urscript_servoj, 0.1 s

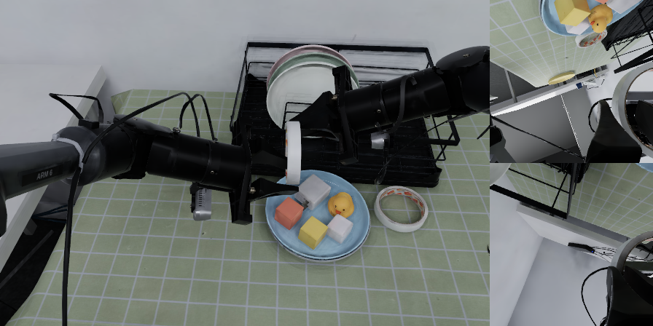R joints 11 121 -89 71 59 51, 445 -36 210, 21 86 -47, -94 4 -34, 10. L joints -17 112 -70 -83 53 -40, 369 -12 187, 14 -88 -45, 94 -3 35, 30. Camera 21 35 615, 66 2 -75, -1 -100 -4
servoj([0.1993, 2.1048, -1.5507, 1.2478, 1.0270, 0.8929]) # right
rq_move(228) # right
servoj([-0.2882, 1.9615, -1.2159, -1.4550, 0.9259, -0.6995]) # left
rq_move(177) # left

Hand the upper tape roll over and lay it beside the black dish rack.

rq_move(255) # right
servoj([-0.2936, 1.9757, -1.2163, -1.4578, 0.9138, -0.6879]) # left
rq_move(255) # left
